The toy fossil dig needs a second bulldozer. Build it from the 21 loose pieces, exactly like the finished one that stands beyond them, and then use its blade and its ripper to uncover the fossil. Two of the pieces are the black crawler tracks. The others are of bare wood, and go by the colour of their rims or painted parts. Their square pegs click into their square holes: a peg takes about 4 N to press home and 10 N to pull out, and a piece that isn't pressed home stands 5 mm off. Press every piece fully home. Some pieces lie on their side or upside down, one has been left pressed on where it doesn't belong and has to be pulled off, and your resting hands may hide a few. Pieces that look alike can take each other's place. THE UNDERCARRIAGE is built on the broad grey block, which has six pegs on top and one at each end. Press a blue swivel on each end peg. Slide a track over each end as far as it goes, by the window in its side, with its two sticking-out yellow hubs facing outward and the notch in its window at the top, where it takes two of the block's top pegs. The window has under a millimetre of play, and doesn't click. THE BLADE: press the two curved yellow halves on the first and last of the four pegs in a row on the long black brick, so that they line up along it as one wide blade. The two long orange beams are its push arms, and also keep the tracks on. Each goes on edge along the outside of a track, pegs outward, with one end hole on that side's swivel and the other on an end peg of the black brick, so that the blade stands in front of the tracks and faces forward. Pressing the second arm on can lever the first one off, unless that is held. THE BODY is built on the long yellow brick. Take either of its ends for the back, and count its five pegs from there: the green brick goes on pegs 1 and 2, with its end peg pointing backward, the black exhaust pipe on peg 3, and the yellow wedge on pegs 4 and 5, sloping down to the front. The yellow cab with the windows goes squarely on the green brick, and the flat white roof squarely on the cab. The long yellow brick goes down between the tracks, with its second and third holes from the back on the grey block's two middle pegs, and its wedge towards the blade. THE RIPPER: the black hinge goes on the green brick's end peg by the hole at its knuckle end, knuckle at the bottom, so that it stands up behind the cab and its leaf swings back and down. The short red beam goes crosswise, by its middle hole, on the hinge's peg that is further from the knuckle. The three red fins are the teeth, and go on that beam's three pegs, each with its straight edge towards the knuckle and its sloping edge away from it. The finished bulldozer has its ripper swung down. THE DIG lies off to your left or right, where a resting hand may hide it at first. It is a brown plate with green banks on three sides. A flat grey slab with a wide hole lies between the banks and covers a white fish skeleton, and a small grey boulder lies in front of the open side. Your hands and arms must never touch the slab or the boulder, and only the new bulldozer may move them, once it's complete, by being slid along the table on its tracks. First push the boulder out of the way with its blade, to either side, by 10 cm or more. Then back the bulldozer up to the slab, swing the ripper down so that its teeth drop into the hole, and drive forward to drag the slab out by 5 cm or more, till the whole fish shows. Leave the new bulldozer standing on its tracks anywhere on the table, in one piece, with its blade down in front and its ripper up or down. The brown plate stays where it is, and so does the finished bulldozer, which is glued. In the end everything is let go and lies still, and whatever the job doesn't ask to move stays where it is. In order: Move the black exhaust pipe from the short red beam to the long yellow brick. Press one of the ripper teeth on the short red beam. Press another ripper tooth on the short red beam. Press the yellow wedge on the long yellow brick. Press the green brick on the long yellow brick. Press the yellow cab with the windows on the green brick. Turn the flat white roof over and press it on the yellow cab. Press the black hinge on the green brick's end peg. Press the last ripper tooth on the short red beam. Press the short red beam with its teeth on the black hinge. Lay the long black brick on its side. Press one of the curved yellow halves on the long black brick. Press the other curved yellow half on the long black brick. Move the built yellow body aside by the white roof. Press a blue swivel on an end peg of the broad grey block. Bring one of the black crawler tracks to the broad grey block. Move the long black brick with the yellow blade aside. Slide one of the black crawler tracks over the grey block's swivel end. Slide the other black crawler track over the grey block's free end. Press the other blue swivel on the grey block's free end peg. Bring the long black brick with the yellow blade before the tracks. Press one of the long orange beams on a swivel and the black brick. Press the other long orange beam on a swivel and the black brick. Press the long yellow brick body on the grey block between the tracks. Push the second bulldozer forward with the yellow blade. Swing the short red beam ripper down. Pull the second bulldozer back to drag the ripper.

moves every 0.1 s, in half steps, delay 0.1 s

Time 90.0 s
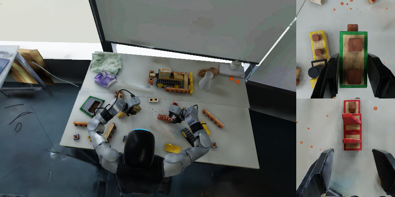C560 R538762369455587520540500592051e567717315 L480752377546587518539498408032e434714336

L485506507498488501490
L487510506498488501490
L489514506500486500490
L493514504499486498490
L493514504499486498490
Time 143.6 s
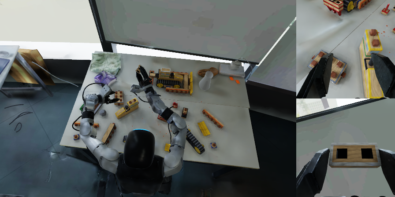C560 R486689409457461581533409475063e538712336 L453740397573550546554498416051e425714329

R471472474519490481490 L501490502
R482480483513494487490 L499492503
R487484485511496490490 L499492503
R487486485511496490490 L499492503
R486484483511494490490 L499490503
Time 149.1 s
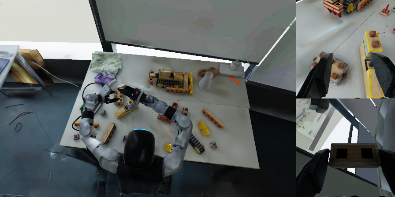C560 R463695381408483535485432428063e543701335 L453738397573550547554500416051e425714329

R497568463517484463490
R503572463517484461490
R508574466519484460490
R515578468516484459490
R517580469516484459490
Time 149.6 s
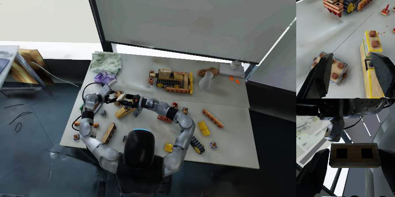C560 R463710372403506522478449417063e545699333 L453738397573549547554500416051e425714329

R524582471514484460490
R529584474515486462490
R522558484510492474490e511508496
R525556486508492474490
R531560484510490472490
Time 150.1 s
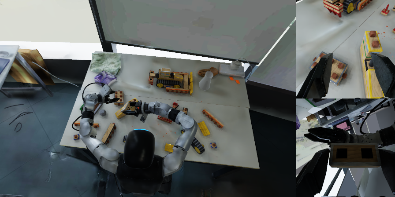C560 R467724366405529513476464410063e547698332 L453738397573549547554500416051e425714329

R528552489508492474490
R534560487508490472490
R537564486510490472490
R536558486508492474490
R540558487506492473490
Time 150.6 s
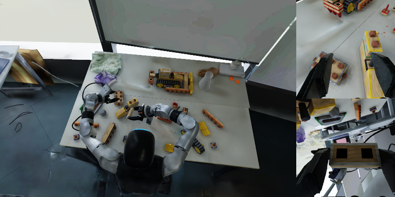C560 R475737363413548509478477405063e549698331 L453738397573549547554500416051e425714329

R547564489507492470490
R546558492506492473490
R549560490508492472490
R553564489507492470490
R553560489505492471490
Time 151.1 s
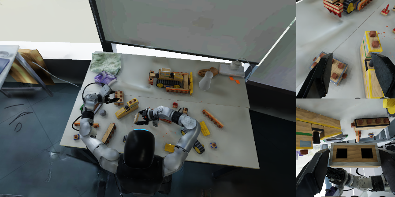C560 R482748361422562507481486403063e551697330 L453738397573549547554500416051e425714329

R556560490505492471490
R560558491505492471490
R560556491505492471490
R541540491502496480490
R535534493501496485490
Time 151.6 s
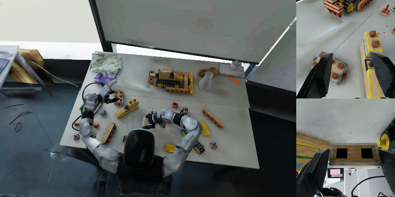C560 R495760358437578505487496401063e553697329 L453738397573549547554500416051e425714329

R532530496501498485490
R534530495501498485490e494492502
R530528495500498487490e492488502
R525524494499498490490
R522524495498500492490
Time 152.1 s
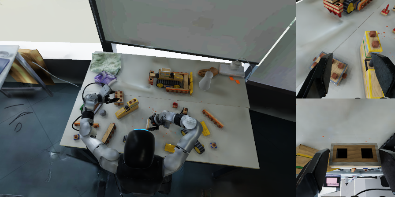C560 R501764357445583505490499400063e552696329 L453738397573549547554500416051e425714329

R520520498500502494490
R518518498502500493490
R518518498502500493490e490490503
R518518496500500494490e487488504
R514514498
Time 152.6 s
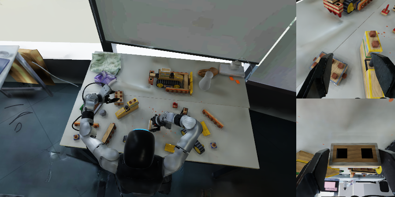C560 R503767357449586505492502400063e552695329 L453738397573549547554500416051e425714329

R510512499496504499490
R506508500
R507506502
R506506500
R506506500
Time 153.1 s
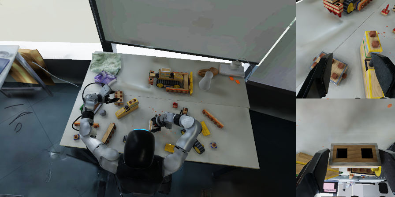C560 R504768357450586505493501400063e550694329 L453738397573549547554500416051e425714329

R507506502
R507506502
R507506502
R507506502
R507506502
R507506502
R507506502
R504504501
R502504499
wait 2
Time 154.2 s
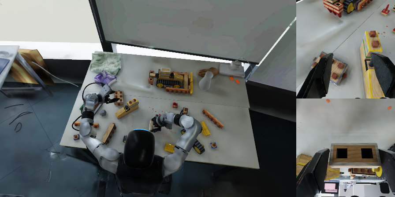C560 R505768357450586505491501400063e550694329 L453738397573549547554500416051e425714329

R506512498497504505490
R508522499494508513490
R507524502495506512490
R504520505
R501516502
R500512500e490500507
